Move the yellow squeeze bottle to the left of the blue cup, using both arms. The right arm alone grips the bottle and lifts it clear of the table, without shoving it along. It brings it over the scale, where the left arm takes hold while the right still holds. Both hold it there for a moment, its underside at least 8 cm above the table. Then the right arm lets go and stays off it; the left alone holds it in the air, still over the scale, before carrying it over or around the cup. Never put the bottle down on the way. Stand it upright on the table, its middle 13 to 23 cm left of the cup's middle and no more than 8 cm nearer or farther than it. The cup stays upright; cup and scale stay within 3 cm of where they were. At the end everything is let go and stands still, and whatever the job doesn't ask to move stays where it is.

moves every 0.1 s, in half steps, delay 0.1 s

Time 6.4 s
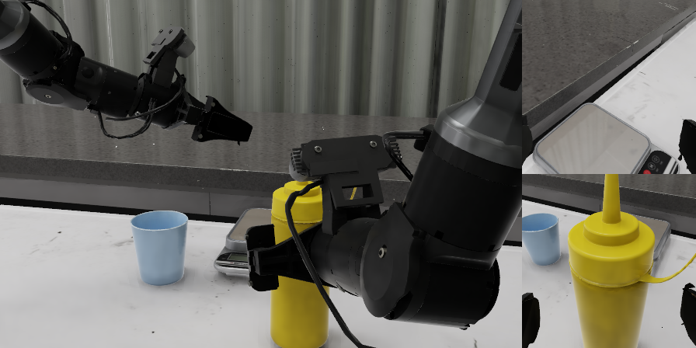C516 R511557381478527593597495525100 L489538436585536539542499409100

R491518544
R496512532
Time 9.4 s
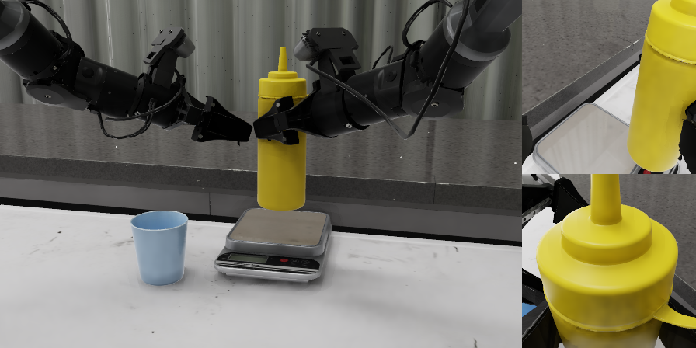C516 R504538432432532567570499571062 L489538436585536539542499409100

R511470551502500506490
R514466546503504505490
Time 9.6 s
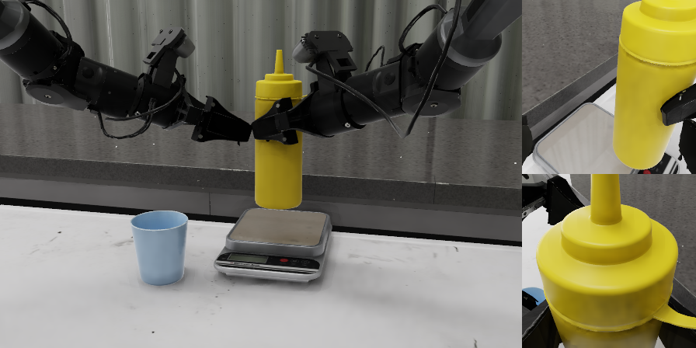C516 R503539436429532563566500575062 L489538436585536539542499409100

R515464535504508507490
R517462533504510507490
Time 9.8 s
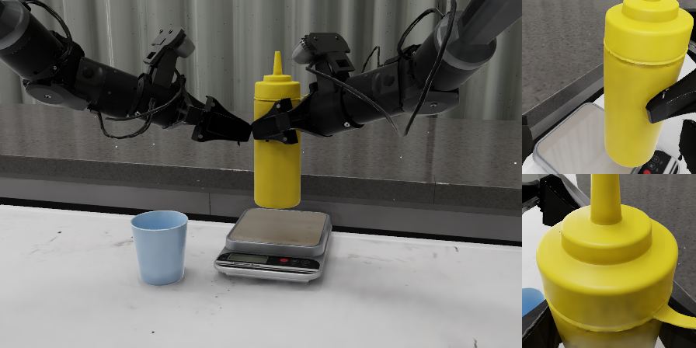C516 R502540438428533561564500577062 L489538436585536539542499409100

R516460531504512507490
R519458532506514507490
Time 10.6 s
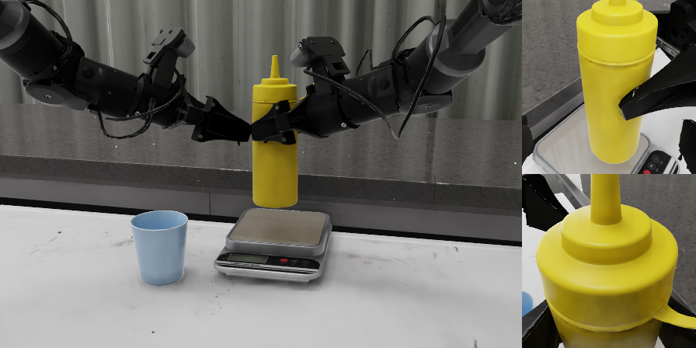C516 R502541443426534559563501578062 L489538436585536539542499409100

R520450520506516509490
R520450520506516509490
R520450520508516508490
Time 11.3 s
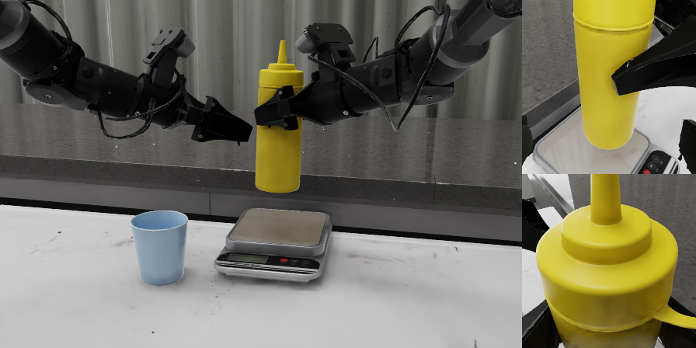C516 R504536446429529564567501574062 L489538436585536539542499409100

hold
hold
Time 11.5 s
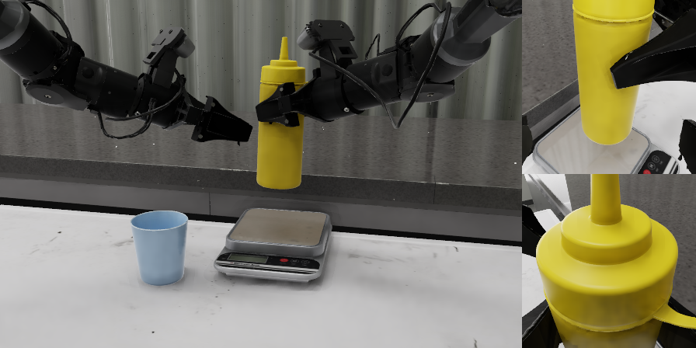C516 R504535446430529565568501573062 L489538436585536539542499409100

hold
L512508507
L526514512
L547526521499500504500
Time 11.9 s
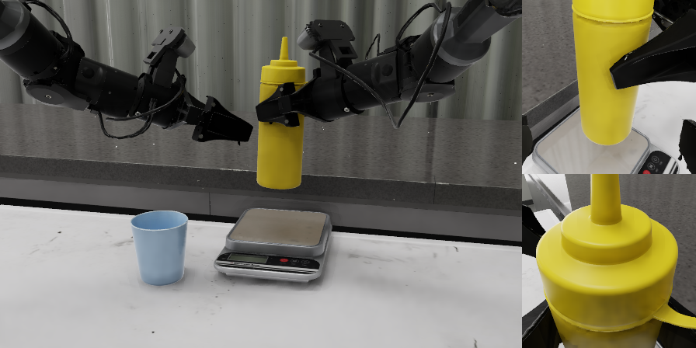C516 R504535446430529565568501573062 L490538436585536539542499409100

L557534528500498506500
L548530527500498506500
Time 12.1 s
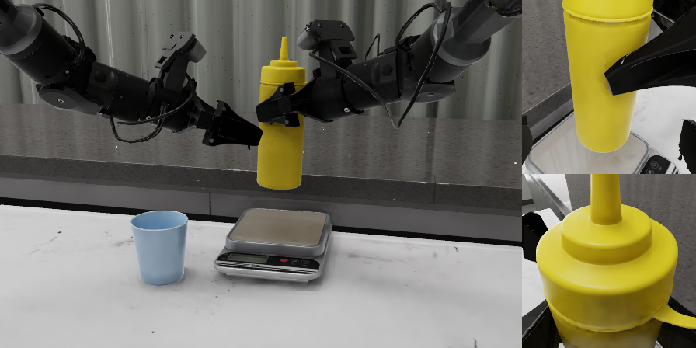C516 R504535446430529565568501573062 L494540437585536538542499409100

L542524524
L535518524
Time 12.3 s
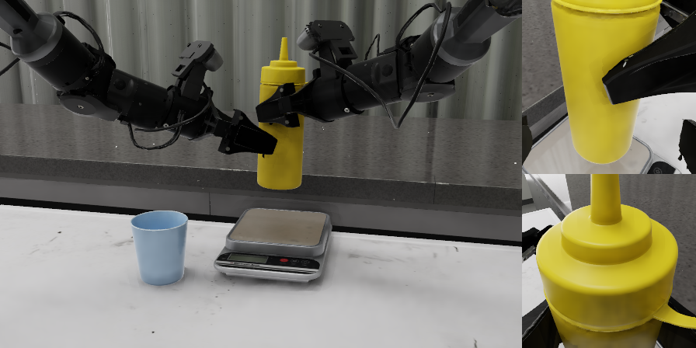C516 R504535446430529565568500574062 L498543439584538538542499409100

L535514522
L527510518
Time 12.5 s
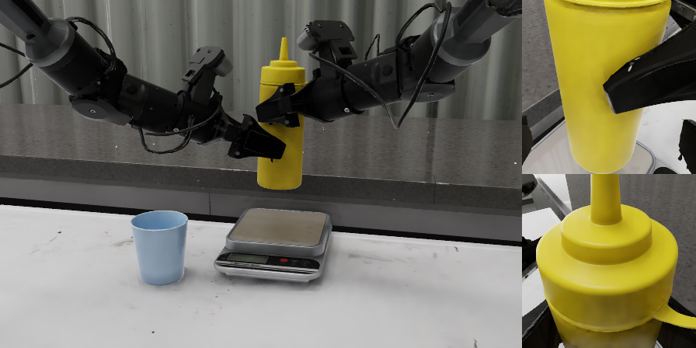C516 R504535446430529565568500574062 L501545440584538538542499409100

L523508517
L521504515
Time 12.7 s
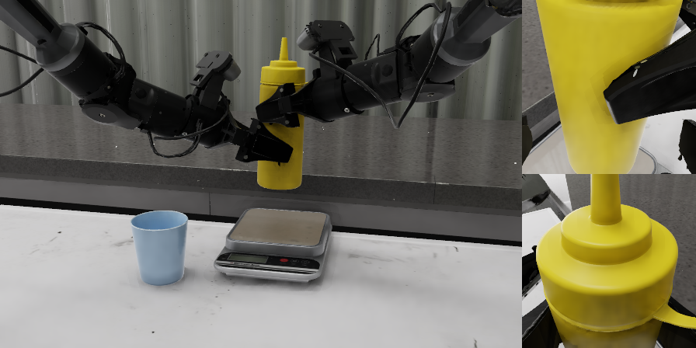C516 R504535446430529565568500574062 L503546441584539538542498409100

L518502514
L518500512
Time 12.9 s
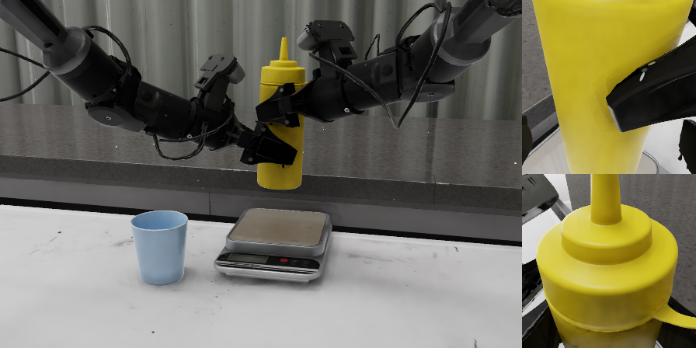C516 R504535446430529565568500574062 L504547442584539538542498409100

L518500512
L520500511
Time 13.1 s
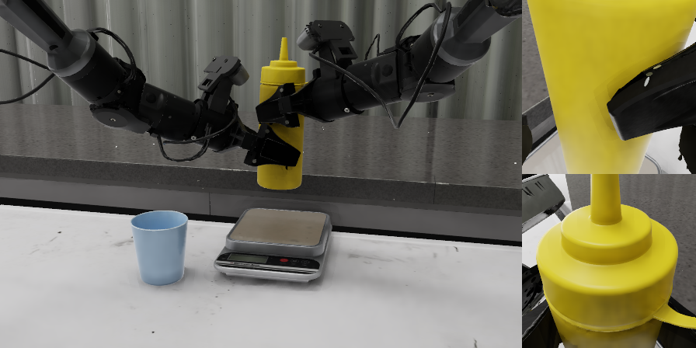C516 R504535446430529565568500574062 L505548442584539538542498409100

L515498510
L510496508504500501460
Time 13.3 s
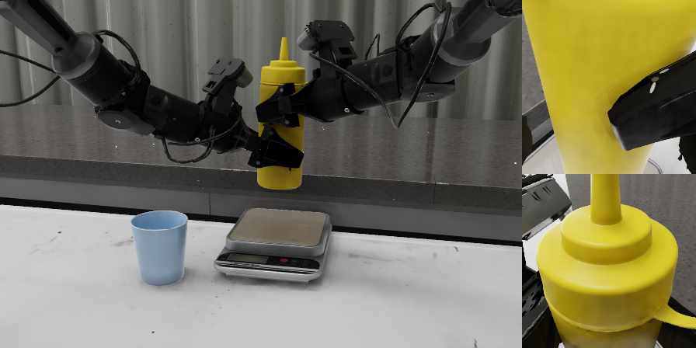C516 R504535446430529565568500574062 L506549443584539538543498410100

L506494507504500501460
L505492505504500501467
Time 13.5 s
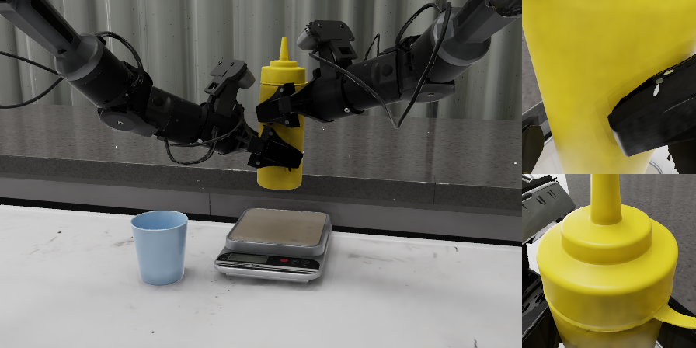C516 R504535446430529565568500574062 L507549443584539538543498410075

L505490505504500501487
L505492505504500501490
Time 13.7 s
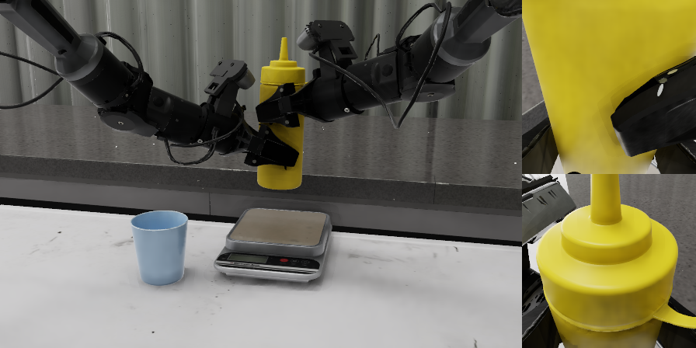C516 R504535446430529565568500574062 L507549443584539539543498410063

L505492503504500501490
L502494501502500501490
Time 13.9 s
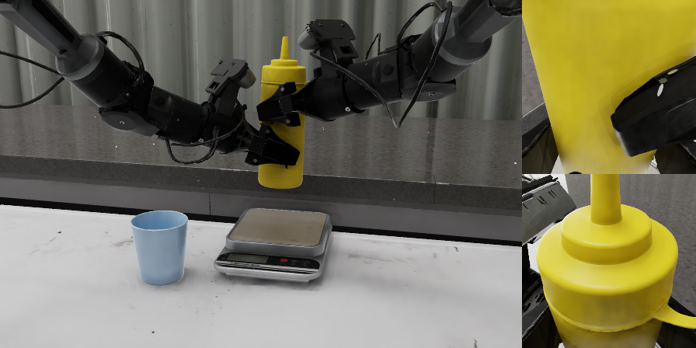C516 R505535446430529565568500574062 L507549444584539539543499410062

R496504499 L502496501
R496504499
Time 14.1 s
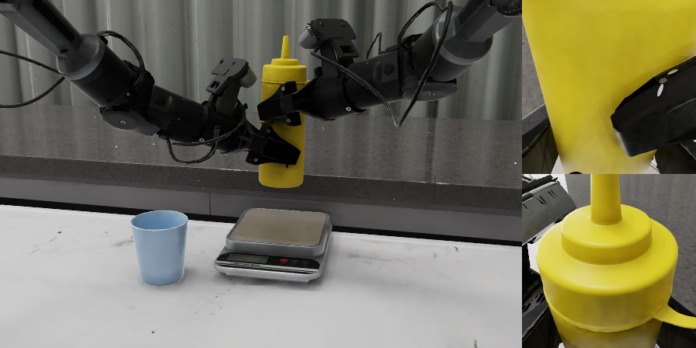C516 R505535446430529565568500574062 L507549444584539539543499410062

R496504499
R498504499
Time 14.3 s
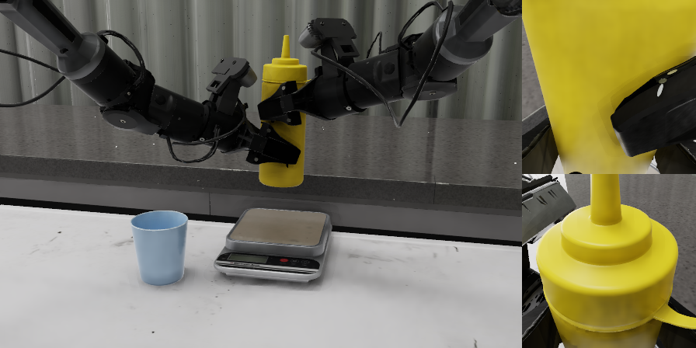C516 R505535446430529565568500573062 L507548444583539539543499410062

R498504499
R498504501
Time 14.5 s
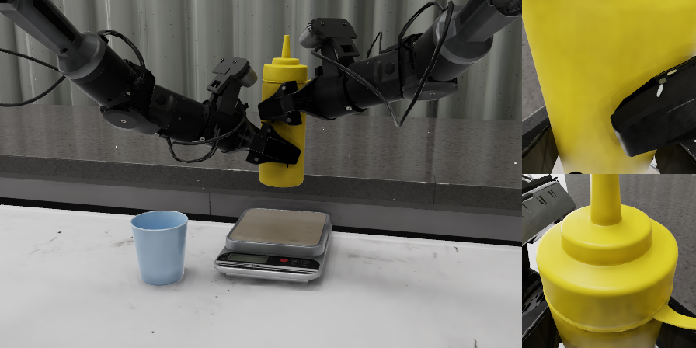C516 R505535446430529565568500573062 L507548444583539539543499410062

R498504501
R498504501
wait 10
R499502498498500501523
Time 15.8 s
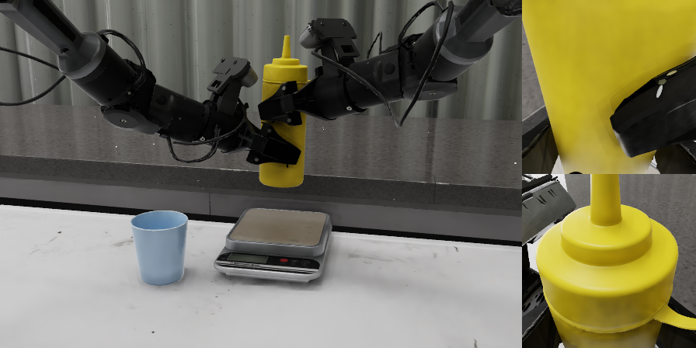C516 R505535446430529565568499573062 L507549444583539539543500410062

R499502498498500501523
R502500499500500500514
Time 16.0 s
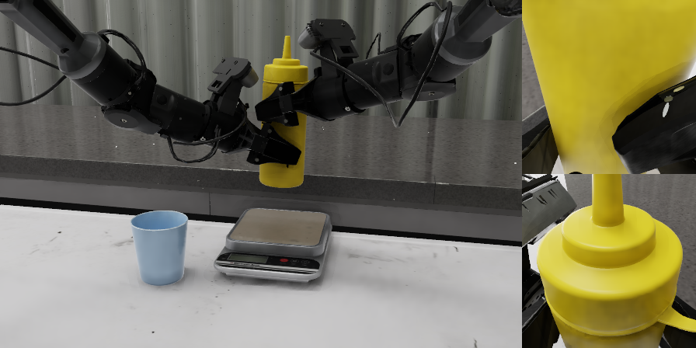C516 R504535446430529565568501573076 L508549444583540539543500410062

R506498500
R504498499
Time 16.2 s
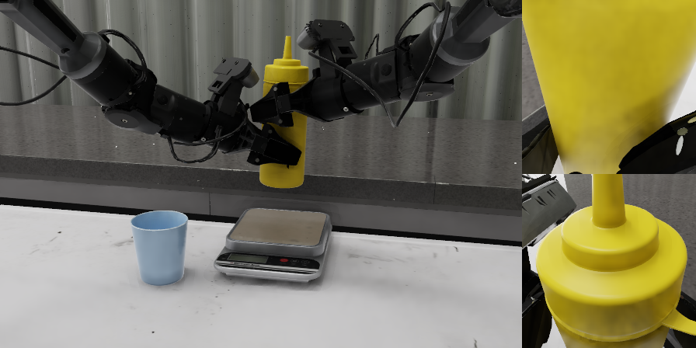C516 R504535446430529565569502573083 L508549444583540540543500410062

R504498499
R513494488
R524490479
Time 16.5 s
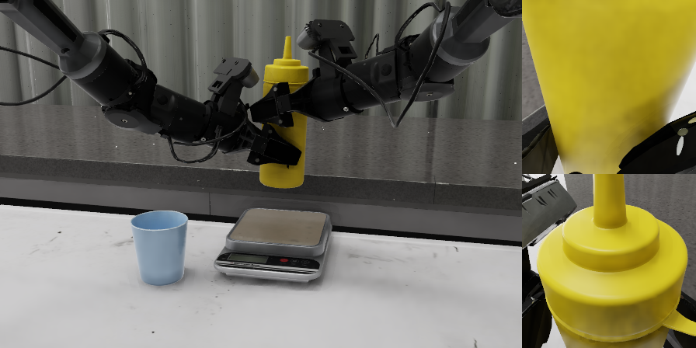C516 R504535446430530565568501573083 L508549444583540540543500410062

R542480462
R555468450502502501500
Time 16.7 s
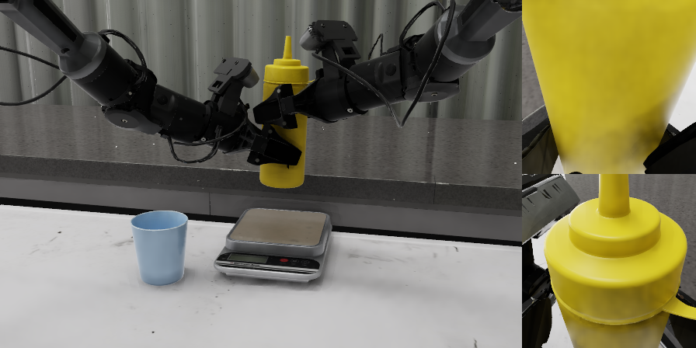C516 R506535444430530565568501573083 L508549444583540539543500410062

R544468464
R544462464502510501516
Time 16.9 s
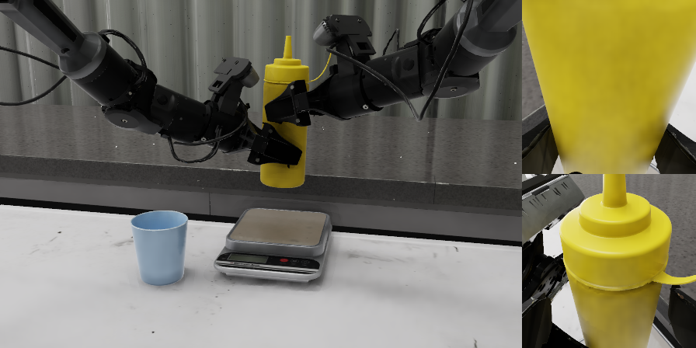C516 R510533440430530565568500573083 L508549444583539539542500409062

R547458459501516502516
R543466466499514502507
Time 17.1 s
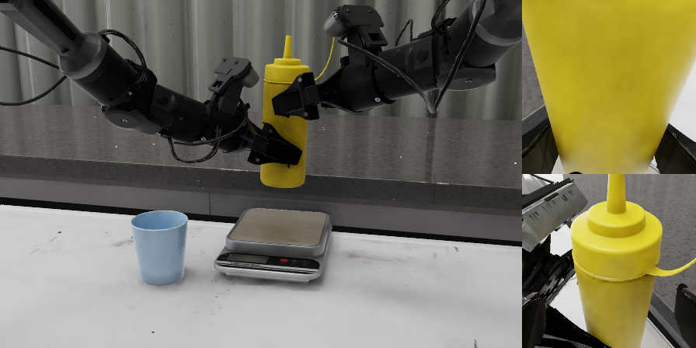C516 R513530437431530566569499572095 L508549444583539539542500409062

R543462476499514504500 L480500501500496500490
R542462481497514505500 L462500504500492500490
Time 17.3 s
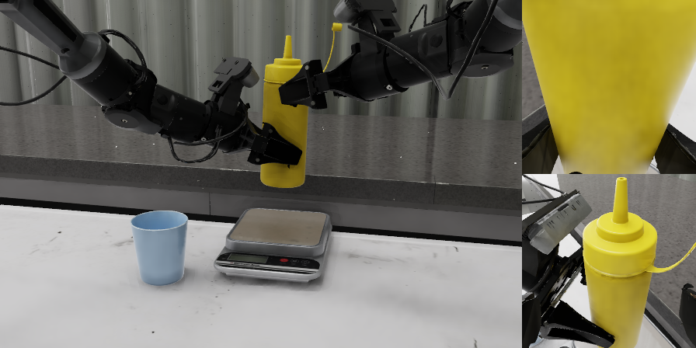C516 R516526433433529569571498570098 L508548443583539539542500409062

R534478487497512503500 L434500507502486499490
R522492496496508501500 L417502507502480499490
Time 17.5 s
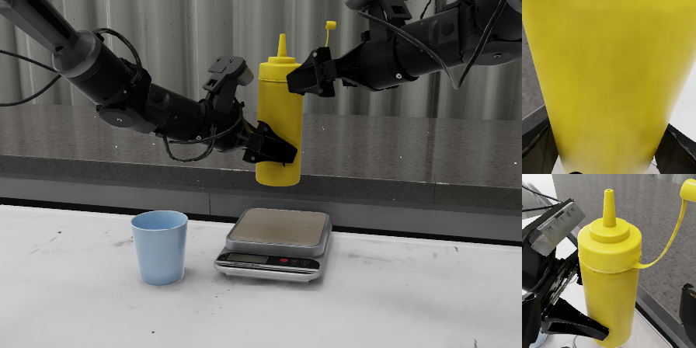C516 R518522431435528570573499568098 L505548444583539541545499411062

R516506504496506501500 L419504507502480499490
R514512507494506502500 L417504507501476502490
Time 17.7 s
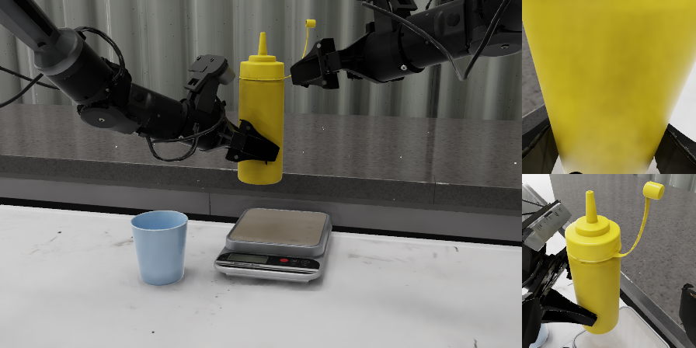C516 R519521431435528571574498568098 L498547444580538546550499413062

R514510507496506501500 L415506506501474502490
R514510507496506501500 L413510506501472502490
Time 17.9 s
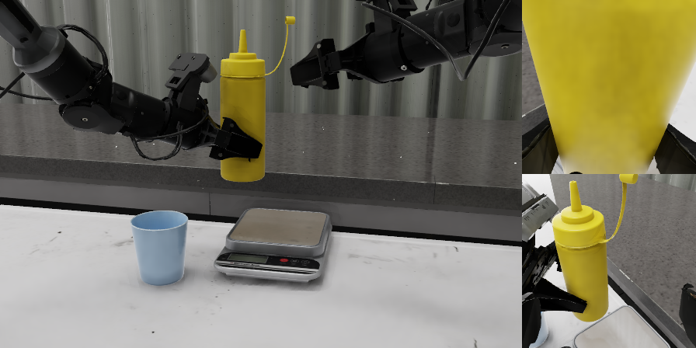C516 R519521431435528571574499568098 L492546445577537551555499417062

R512508505 L409514509501468502490
R507506504 L407514508501466502490
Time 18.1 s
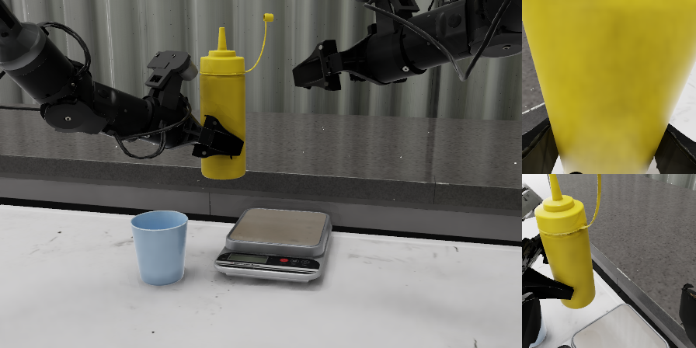C516 R520521431436529572575499567098 L485546445573537558562499422062

R503504503 L421514506499470504490
R501504502 L421516506499470504490
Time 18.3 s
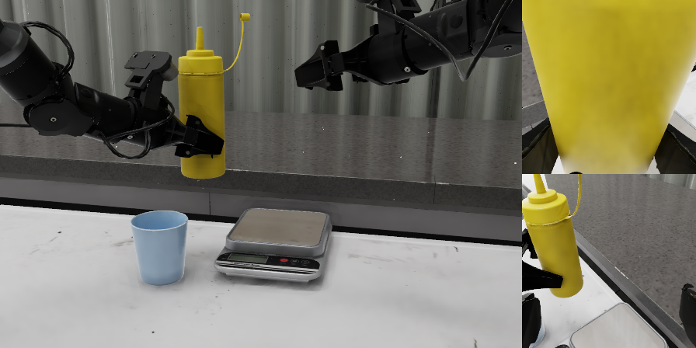C516 R520521431437529572575499566098 L477546446567537565570499429062

L417518505499468502490
L431520504499474502490
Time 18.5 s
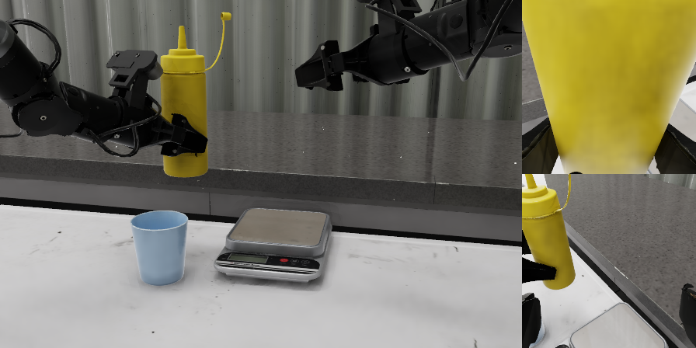C516 R520522431437529572575499566098 L471546447560537571576499436062

L429520504501472502490
L424522503501470504490
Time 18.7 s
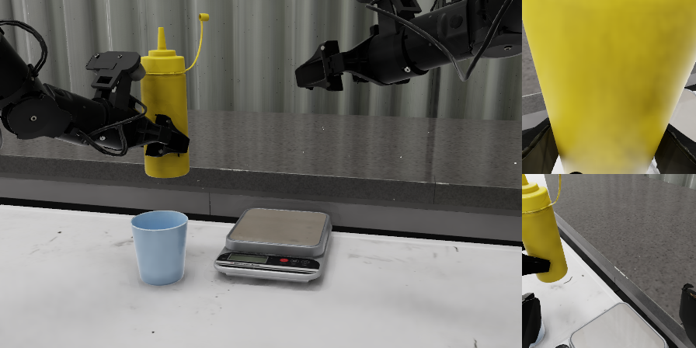C516 R520522431437529572575499566098 L465546447553537576582498443062

L435520503501476504490
L431524504501476504490
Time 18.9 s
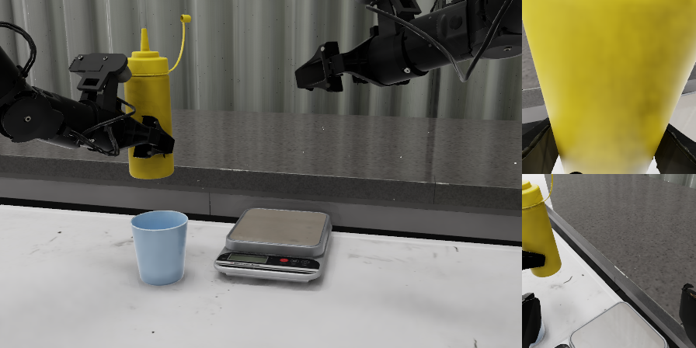C516 R520522431437529572575500566098 L458547447546537581587498451062

L426526503501474504490
L435526503502476506490
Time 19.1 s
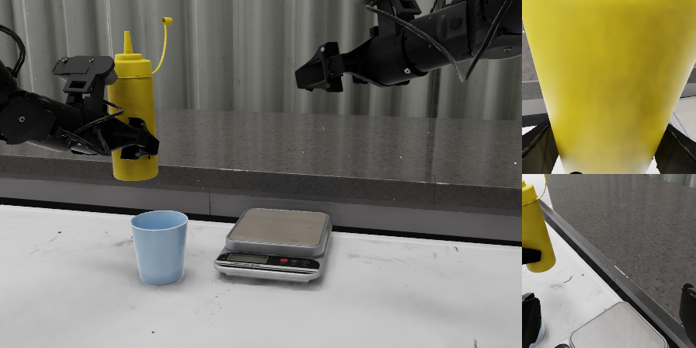C516 R520522431437529572575500566098 L452548448539537584591498459062

L435530505503478503490
L431536506505478505490
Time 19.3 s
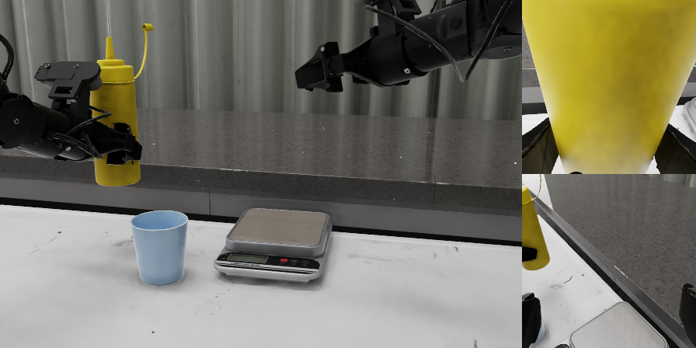C516 R520522431437529572575500566098 L446550448531538587594498467062

L429540506505478505490
L437558506503482505490
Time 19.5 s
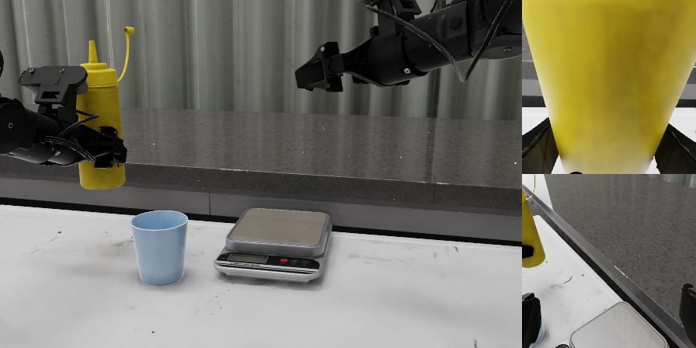C516 R520522431437529572575500566098 L440551448524537590597498475062

L445574504503486505490
L452580504503490505490
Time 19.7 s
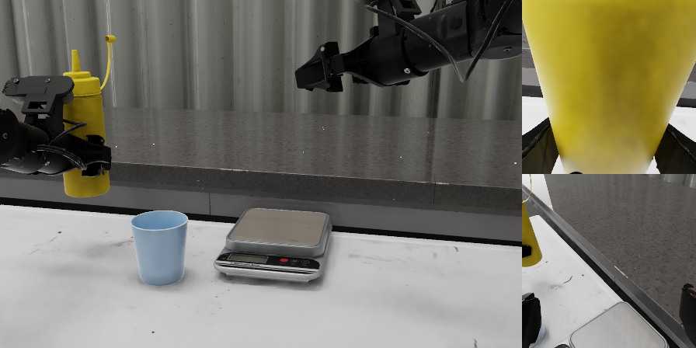C516 R520522431437529572575500566098 L436554449519537591598497481062

L471558501504496507490
L486552502504502507490
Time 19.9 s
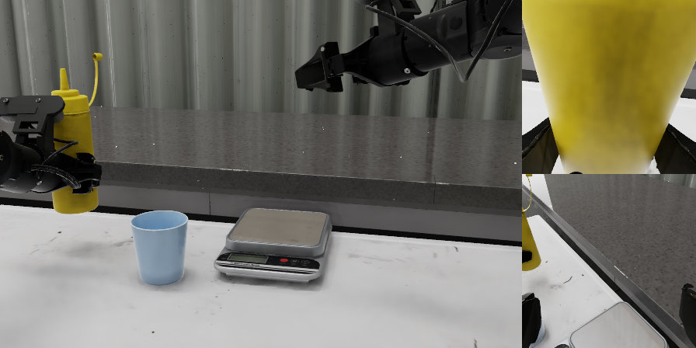C516 R520522431437529572575500566098 L430561449513538592599497487062

L496552501503504505490
L498558499503506505490
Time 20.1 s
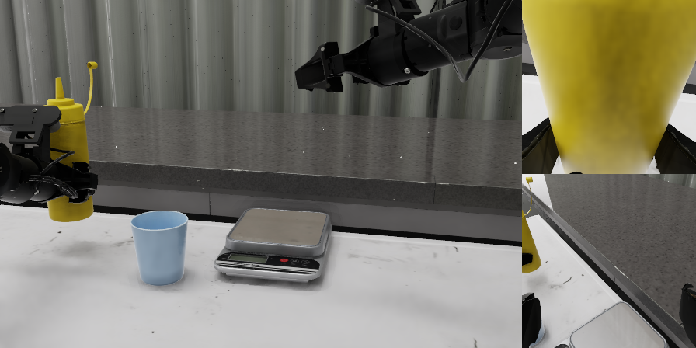C516 R520522431437529572575500566098 L428564449512537592599498488062

L501552496503506505490
L503544495503506505490
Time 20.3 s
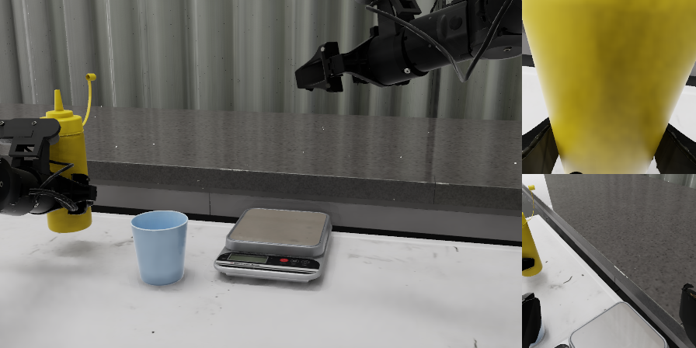C516 R520522431437529572575500566098 L427568450511538592599498489062

L505530497503508505490
L507526496503508503490
